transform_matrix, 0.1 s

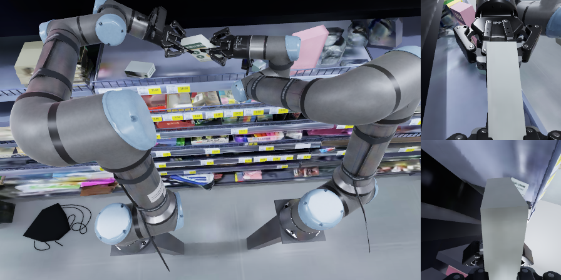R 563 9 165, 31 94 -18, -91 23 -35, 23. L 581 57 147, -1 -85 -53, -91 23 -35, 23. Camera -127 23 764, 46 -2 -89, -6 -100 -1
right matrix: 0.283 -0.909 0.307 0.563 -0.267 0.233 0.935 0.009 -0.921 -0.347 -0.177 0.165; gripper: 0.023
left matrix: -0.417 -0.909 -0.011 0.581 -0.476 0.229 -0.849 0.057 0.774 -0.348 -0.528 0.147; gripper: 0.023

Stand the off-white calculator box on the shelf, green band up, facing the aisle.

right matrix: 0.284 -0.908 0.308 0.563 -0.267 0.233 0.935 0.009 -0.921 -0.348 -0.177 0.165; gripper: 0.041
left matrix: -0.416 -0.909 -0.014 0.580 -0.475 0.230 -0.849 0.055 0.775 -0.347 -0.528 0.146; gripper: 0.000
